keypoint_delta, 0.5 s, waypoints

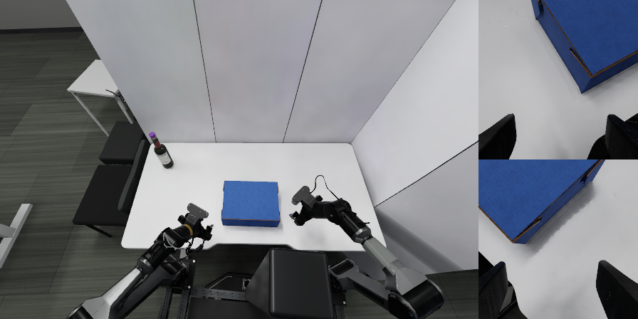R 225 826 295, -31 90 32, 72 -1 70, 69. L -155 857 256, 29 82 50, 85 1 -52, 69. Camera 1022, -1 84 55, 100 1 0

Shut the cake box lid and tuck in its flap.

R503503498498502492504503499 L500492502508496502500497507
